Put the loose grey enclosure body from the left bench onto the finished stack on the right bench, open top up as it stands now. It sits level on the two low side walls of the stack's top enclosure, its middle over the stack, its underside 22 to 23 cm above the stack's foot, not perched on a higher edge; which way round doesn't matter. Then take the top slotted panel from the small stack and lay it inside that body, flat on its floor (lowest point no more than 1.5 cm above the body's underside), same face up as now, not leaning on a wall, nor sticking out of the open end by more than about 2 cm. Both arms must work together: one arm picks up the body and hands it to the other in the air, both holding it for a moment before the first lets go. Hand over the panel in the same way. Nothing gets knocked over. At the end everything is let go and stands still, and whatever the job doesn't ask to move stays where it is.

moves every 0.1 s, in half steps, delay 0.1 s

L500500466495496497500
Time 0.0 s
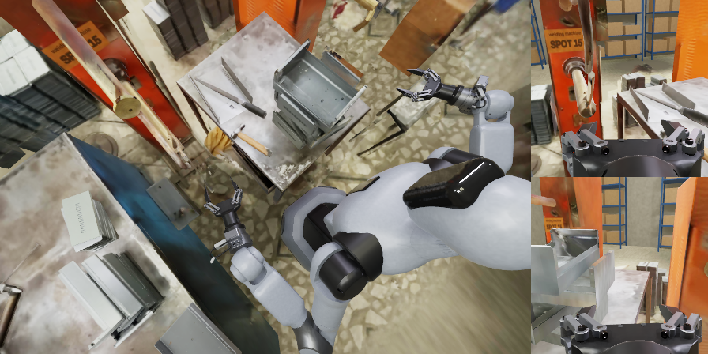C580 R627712383416524549551501586090e693715259 L459713286464527589593501537090e545719155

L498502430491494492500
L495500390486490491500e554422440
L493502363482486489500e567398431
L493506352477486488500
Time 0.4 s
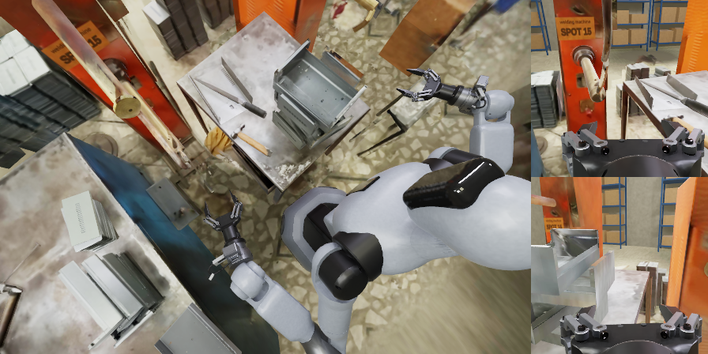C580 R627712383416524549551501586090e693715259 L458713266461538584590497543090e554709148

L493504352478486487500
L489504350480484489500e569390464
L488508349480484489500e566374466
L492518348478486487500
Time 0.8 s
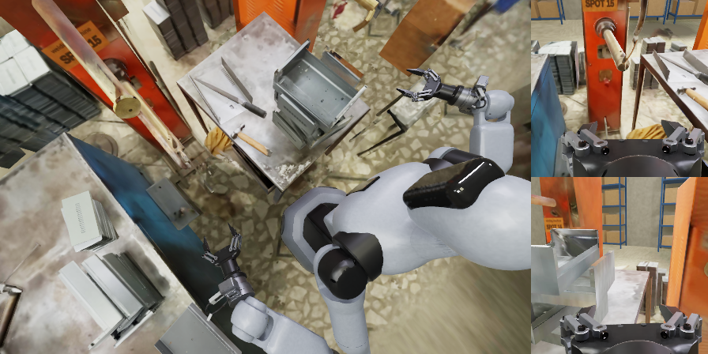C580 R627712383416524549551501586090e693715259 L458714238459552574586496551090e568689141

L492520348478484487500
L492526348480484489491e543388494
L495528351481486487491e531378497
L499540350480486486487
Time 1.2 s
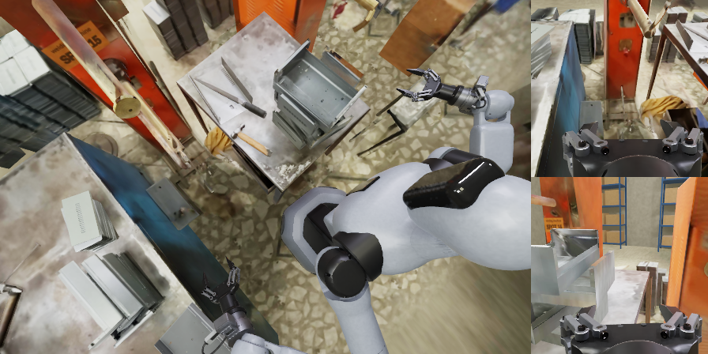C580 R627712383416524549551501586090e693715259 L458719209458566563581496559083e576669139

L499540352481486487491
L502546356483486486487e503438503
L500550357484486488490e496448501
L503556357484486488485
